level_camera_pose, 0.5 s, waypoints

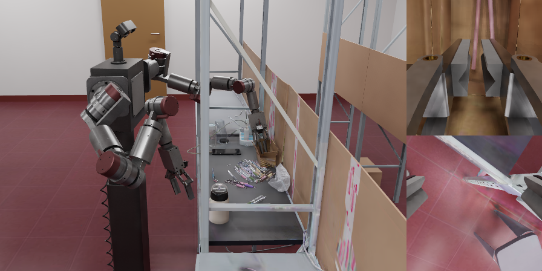R -66 719 1319, 30 95 -5, 55 -21 -81, 82. L 314 801 1968, 23 95 -23, -97 22 -5, 10. Camera 855, 0 34 94, 100 0 0
R484680580530595495555479419082 L578700742523595477403522495010

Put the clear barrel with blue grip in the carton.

R483680580530595496555479419082 L574687742523595477403522494017
